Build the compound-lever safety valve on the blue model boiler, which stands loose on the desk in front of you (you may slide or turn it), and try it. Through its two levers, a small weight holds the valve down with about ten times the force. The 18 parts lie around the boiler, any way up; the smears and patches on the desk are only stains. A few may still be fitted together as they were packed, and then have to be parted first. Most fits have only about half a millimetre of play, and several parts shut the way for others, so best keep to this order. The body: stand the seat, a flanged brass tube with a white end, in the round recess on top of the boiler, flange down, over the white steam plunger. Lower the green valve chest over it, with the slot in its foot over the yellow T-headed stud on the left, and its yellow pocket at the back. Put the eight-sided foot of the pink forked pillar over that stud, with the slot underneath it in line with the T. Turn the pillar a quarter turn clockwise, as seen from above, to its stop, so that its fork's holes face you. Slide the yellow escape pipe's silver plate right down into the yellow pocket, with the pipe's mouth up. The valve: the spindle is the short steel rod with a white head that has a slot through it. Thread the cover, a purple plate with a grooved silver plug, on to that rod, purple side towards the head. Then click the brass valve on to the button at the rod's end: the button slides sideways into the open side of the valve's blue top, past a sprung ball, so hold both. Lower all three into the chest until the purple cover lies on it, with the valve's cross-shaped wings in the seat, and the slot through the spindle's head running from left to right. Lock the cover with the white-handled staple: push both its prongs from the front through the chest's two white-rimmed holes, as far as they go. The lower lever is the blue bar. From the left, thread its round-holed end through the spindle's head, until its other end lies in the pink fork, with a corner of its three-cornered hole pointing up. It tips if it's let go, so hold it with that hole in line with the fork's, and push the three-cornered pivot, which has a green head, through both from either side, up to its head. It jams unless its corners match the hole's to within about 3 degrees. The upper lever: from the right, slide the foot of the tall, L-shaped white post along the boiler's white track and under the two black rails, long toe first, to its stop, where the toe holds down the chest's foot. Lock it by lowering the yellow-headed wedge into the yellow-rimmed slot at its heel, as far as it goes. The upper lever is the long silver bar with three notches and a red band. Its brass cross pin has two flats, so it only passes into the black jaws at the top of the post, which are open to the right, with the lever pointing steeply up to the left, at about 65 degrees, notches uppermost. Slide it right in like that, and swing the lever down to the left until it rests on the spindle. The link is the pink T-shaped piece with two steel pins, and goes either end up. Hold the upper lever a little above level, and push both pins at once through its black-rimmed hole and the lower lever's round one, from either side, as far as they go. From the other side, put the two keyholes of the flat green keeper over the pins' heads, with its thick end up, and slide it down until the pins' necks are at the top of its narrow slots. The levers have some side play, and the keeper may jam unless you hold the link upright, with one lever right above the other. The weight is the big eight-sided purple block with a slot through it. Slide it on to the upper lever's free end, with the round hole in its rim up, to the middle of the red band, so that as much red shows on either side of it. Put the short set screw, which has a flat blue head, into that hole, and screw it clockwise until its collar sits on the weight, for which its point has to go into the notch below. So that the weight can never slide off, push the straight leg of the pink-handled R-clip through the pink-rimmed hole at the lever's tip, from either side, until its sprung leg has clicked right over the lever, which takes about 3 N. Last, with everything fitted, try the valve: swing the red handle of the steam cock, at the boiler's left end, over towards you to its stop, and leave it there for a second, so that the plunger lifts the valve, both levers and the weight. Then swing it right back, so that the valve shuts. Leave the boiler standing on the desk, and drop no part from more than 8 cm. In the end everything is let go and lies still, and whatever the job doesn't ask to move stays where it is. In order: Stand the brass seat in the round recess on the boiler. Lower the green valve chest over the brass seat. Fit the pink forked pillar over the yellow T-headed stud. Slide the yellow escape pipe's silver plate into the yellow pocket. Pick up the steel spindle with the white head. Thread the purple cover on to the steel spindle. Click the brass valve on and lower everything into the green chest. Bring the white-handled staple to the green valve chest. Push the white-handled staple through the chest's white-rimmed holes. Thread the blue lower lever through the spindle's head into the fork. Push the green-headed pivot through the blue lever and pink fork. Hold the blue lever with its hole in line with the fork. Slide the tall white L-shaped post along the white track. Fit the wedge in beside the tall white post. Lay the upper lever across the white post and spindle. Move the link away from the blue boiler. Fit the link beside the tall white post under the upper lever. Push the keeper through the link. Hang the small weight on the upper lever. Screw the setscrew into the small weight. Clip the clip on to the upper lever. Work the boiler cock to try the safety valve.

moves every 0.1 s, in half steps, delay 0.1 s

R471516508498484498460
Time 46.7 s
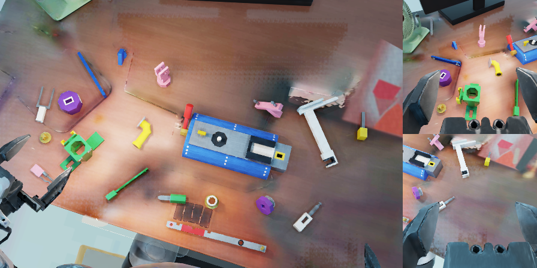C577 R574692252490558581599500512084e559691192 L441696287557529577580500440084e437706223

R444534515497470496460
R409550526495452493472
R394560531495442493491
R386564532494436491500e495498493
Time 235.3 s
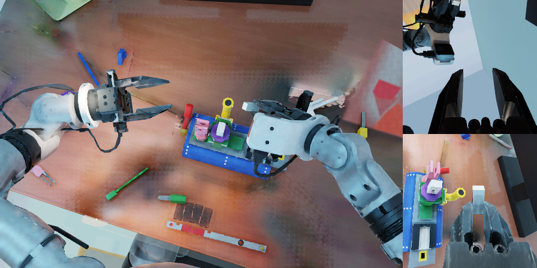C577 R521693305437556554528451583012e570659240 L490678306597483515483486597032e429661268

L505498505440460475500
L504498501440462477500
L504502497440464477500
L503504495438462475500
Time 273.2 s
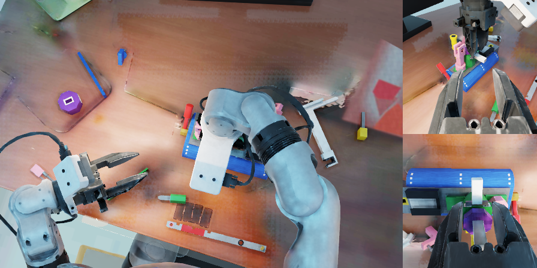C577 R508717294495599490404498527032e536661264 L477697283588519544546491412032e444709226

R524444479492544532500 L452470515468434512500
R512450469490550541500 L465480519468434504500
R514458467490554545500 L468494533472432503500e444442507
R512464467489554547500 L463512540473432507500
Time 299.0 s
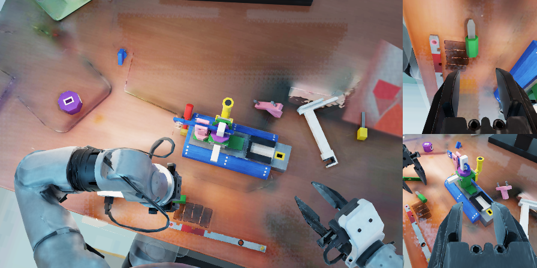C577 R541695272440534572577500564032e573648208 L490728273528596500507498600040e442683275

L503520493
L505524495
L505522495e496490503
L503522495e494484503
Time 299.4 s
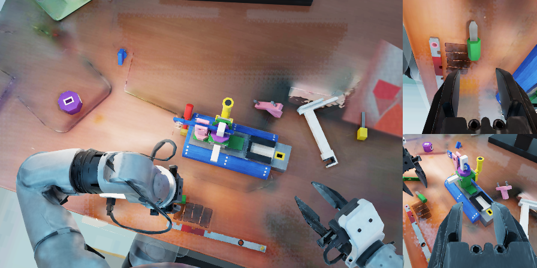C577 R541695272440534572577500564032e573648208 L491731273527596499507499600040e443683275

L503520495
L502522491
L502518498
L501516496e499486504
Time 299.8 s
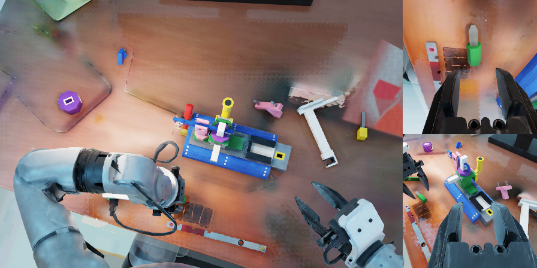C577 R541695272440534572577500564032e573648208 L491733273527596499507499600040e443682275

L501516496e497482507
L501516494
L500518488
L501512494
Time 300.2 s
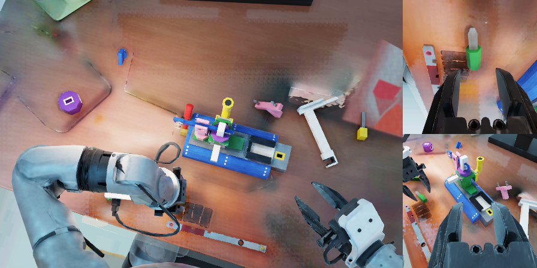C577 R541695272440534572577500564032e573648208 L492735273527596499507499600040e443680276

L501512496e501490504
L501514496e501486504
L501516496
L500518492
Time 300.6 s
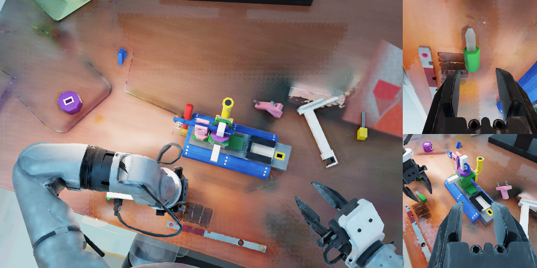C577 R541695272440534572577500564032e573648208 L493737273527596500507498600040e444678277

L501514496
L499510496500500498461
L499508494498500498461
L499506494498500498476e498494502
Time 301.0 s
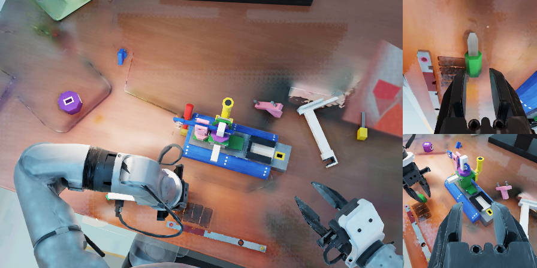C577 R541695272440534572577500564032e573648208 L493738273528596500507498600021e444679277

L497504493498502500485
L497506493498500500485
L497506493498500500485
L497504493
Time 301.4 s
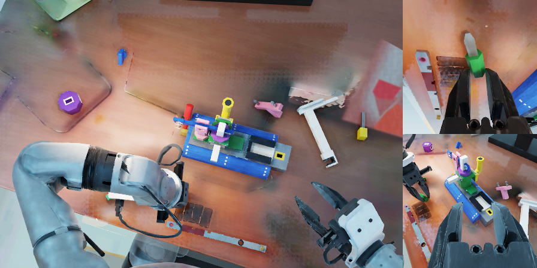C577 R541695272440534572577500564032e573648208 L493738273528596500507498600017e444678277

L497504493
L497506493
L497506493
L497504493
L497506493
L497506493
L497504493
L497504493
L497506493
L497506493
L497504493
L497504493
L497506493
L497506493
L497504493
L497504493
L497504493
L497506493
L497504493
L497504493
L497504493
L497506493
L497506493
L497504493
L495472493
L493438493
L485400497496498499490
L479382498491496498490
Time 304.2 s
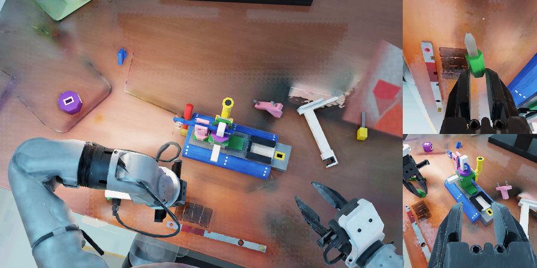C577 R541695272440534572577500564032e573648208 L492732274528596501506497600016e443673278

L489392516477480488490
L508410531463466479490
L521428555458452472490
L527434566459448469490
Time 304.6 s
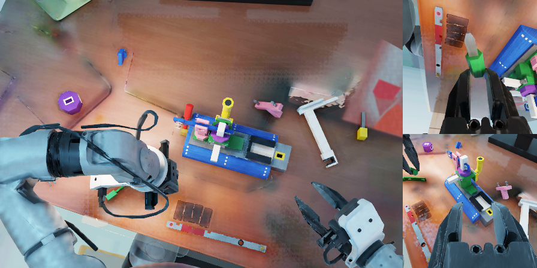C577 R541695272440534572577500564032e573648208 L491714277535593492493512599016e438663276

L529444574461446469490
L527448574461444469490
L528454572459446467490
L528454572459446467490
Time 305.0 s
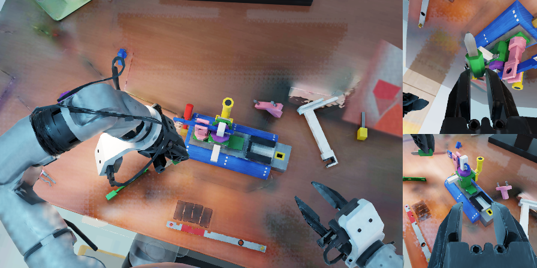C577 R541695272440534572577500564032e573648208 L495706288551585486469534589016e438662276

R483506518491490487495 L529458574459446467490
R466512537482480473495 L526462572459446467490
R449520553474468458500 L524468573459446467490
R444528560466464452500 L525472575459444467490
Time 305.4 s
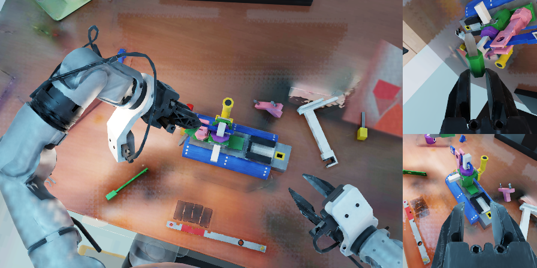C577 R537695276438543565571495571028e573649212 L500700301572568487452563561016e443663279

R445530564463464446500 L523478577459444467490
R454530566462466442500 L523482577459444467490
R458528567462468442500 L517528564466454474490
R463526570464470442500 L510570551473464479490
